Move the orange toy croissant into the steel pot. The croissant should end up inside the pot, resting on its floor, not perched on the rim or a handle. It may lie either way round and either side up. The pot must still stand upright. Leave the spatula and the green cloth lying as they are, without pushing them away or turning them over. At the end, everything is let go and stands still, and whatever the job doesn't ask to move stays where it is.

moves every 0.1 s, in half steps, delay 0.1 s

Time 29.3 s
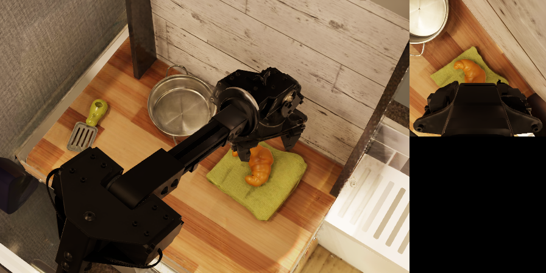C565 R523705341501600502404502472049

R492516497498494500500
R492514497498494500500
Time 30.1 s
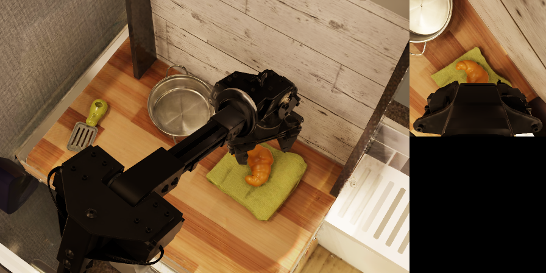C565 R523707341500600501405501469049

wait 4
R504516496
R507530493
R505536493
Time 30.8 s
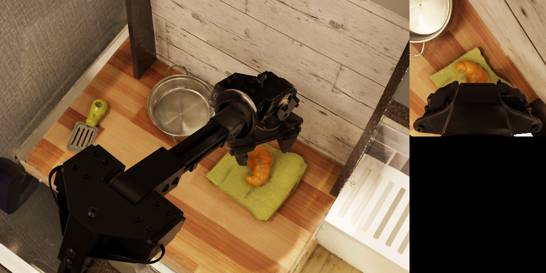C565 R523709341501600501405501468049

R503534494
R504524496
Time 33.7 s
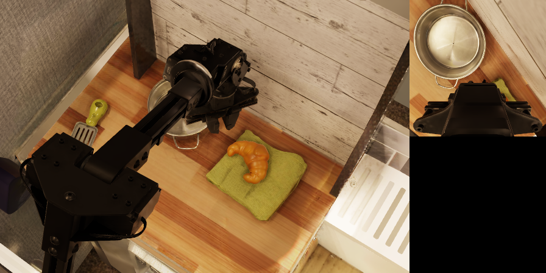C565 R510706350500600500405500468020

R551488465502502498519
R539490470500502500507
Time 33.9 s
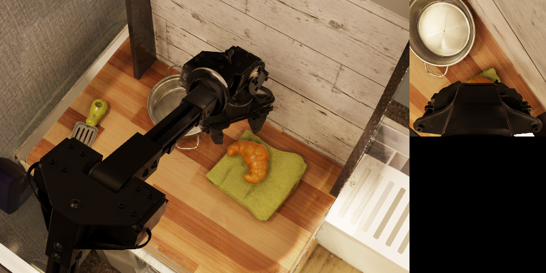C565 R515705347500600501405500468045

R530492477
R524494482
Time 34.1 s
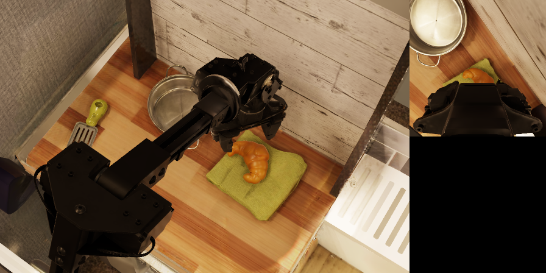C565 R518705344500600500405500468048

R519492486
R509500493502494498500
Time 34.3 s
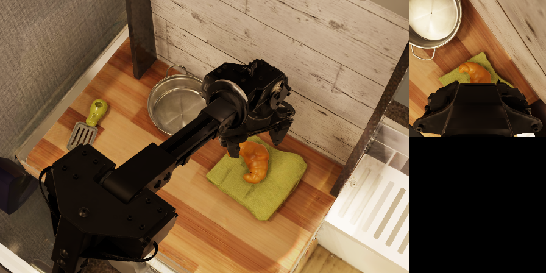C565 R520705343500600500405500468048

R504508498502488498500
R504508498502486500500
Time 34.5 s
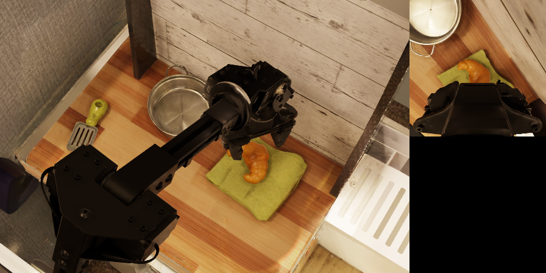C565 R521705342500600500406500466048

R502512500502484500500
R502514500502486498500
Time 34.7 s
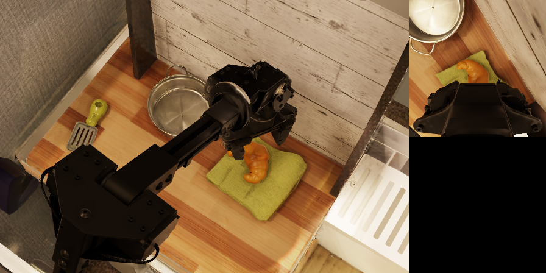C565 R521705342501600501408501460048

R502512498500492500500
R502508496
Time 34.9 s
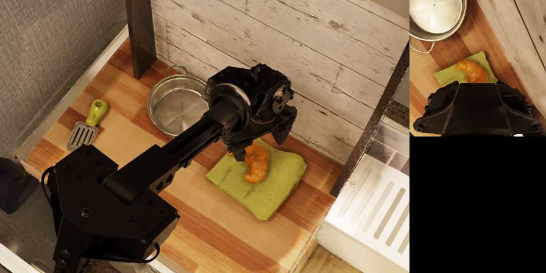C565 R521706343501600501410502457048

R502504498
hold
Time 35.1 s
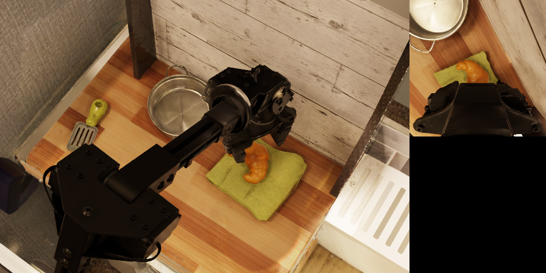C565 R521706342501600501410501456048

hold
R504516498
R504532498
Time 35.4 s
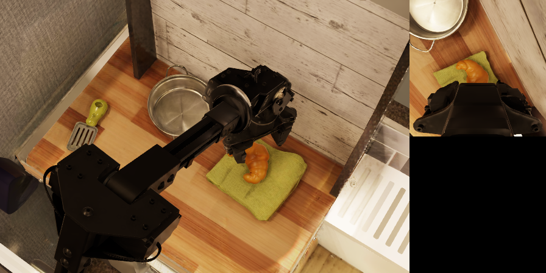C565 R521707343502600502410502456048

R500540498
R500538498
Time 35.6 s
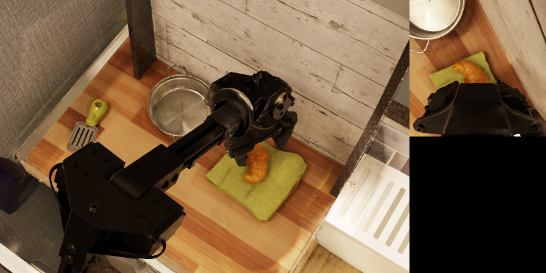C565 R522710342501600501410502456048

R500528498
R498518498
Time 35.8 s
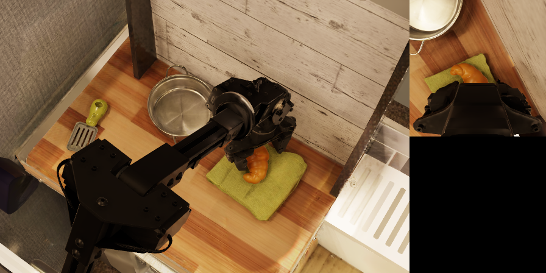C565 R522714342501600501410502456048

R500508498500500500460
R500502500500500500460
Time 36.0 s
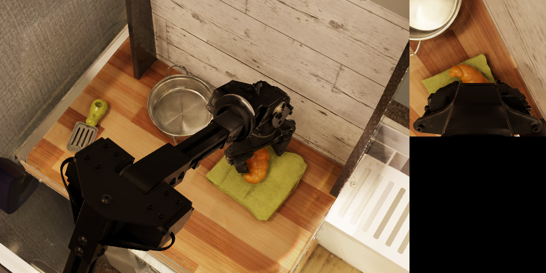C565 R522715342501600501410501456042

R500500500500500500465
R500500500500500500467
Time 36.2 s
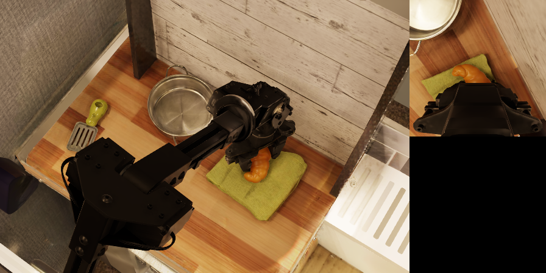C565 R522715342501600501410501456033

R500500498500500500468
R500500500500500500468
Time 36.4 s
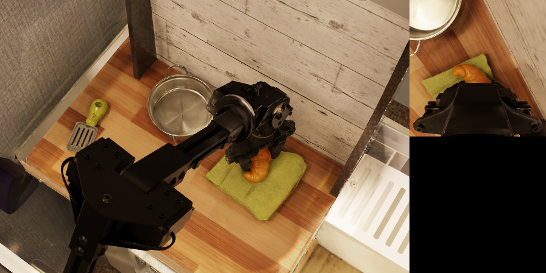C565 R522715342501600501410501456033

R505484508504500498490
R509470511508500495490
R505458508504500500490
R500450500496500502490
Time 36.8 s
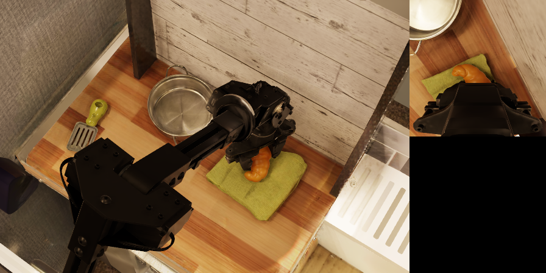C565 R522714342501600501410502456033

R477454516
R455464536
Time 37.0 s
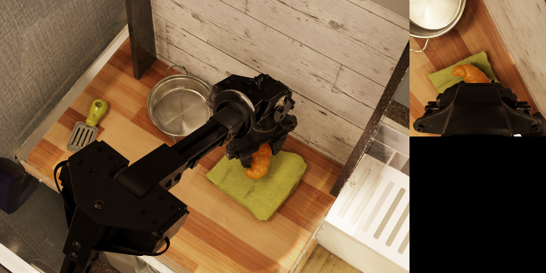C565 R522710342500600500410500456032

R447474539
R440482546
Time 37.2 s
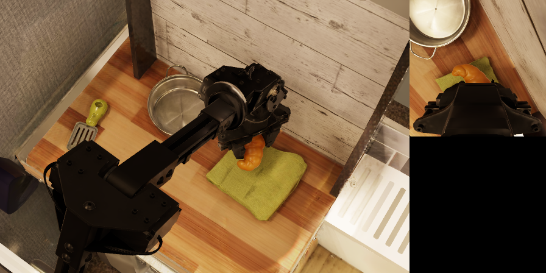C565 R518708345500600500410500457032

R438488546
R438492544
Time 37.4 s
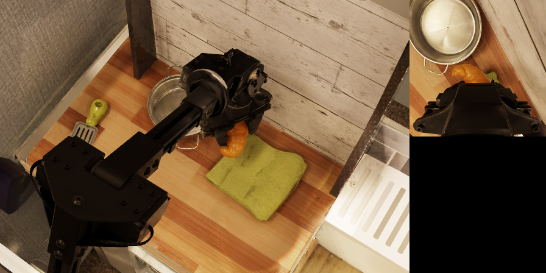C565 R512707349500600500410501457032

R457494530
R466498525
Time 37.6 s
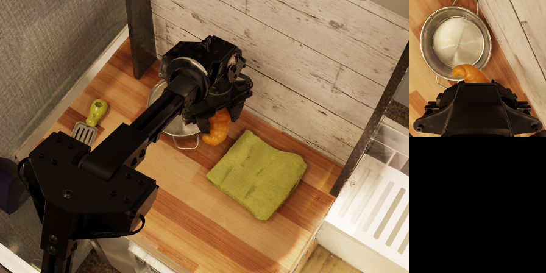C565 R507706353501600501410501456032

R468502523
R472506521
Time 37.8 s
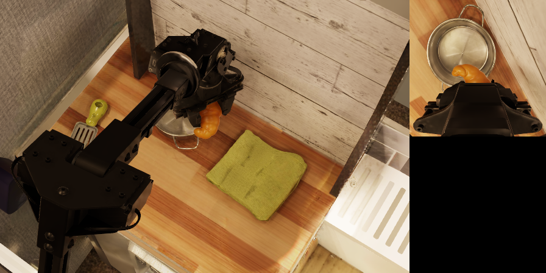C565 R504706355501600502410501456032

R472506521
R478504518
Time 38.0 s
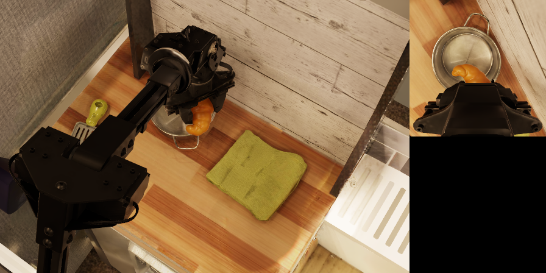C565 R501707357500600501410501456032

R483502514
R483502512
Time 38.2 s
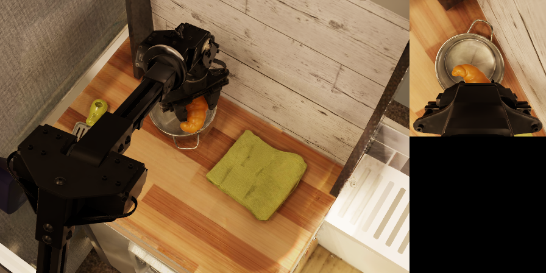C565 R500707358500600501410501456032

R485502511
R485502511
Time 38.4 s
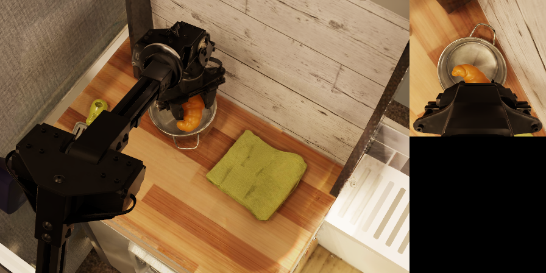C565 R498708358500600500410500456032

R483502512
R489498509
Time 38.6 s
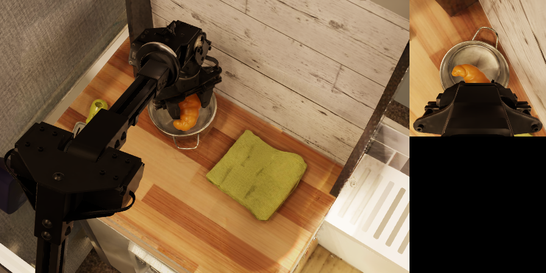C565 R497708359500600500410500456032

R495498507
R496498504
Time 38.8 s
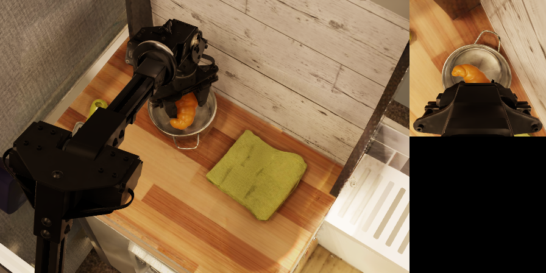C565 R496709359500600500410500456032

R496498504
R498496504
R498496504
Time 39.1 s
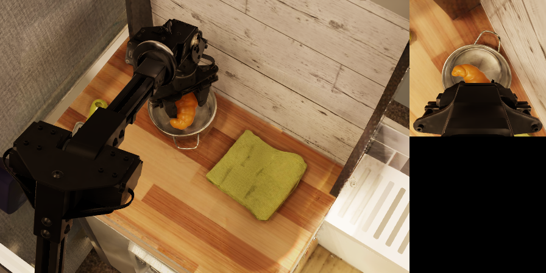C565 R497709359500600500410500456032

R498498502
hold
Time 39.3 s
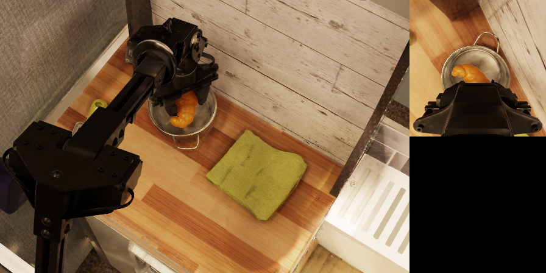C565 R496708360500600501410501456032

hold
hold
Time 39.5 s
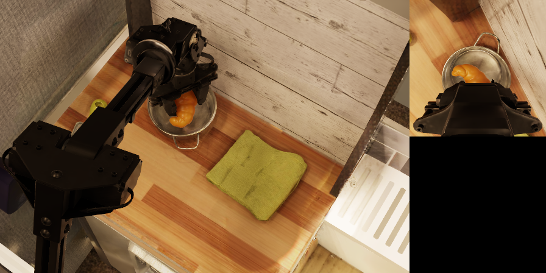C565 R496708360500600501410501456032

hold
R500516498
R502530498
R502538496
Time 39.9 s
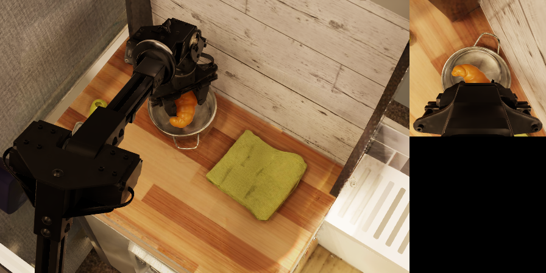C565 R496710360501600501410501456032

R500538496
R499530494
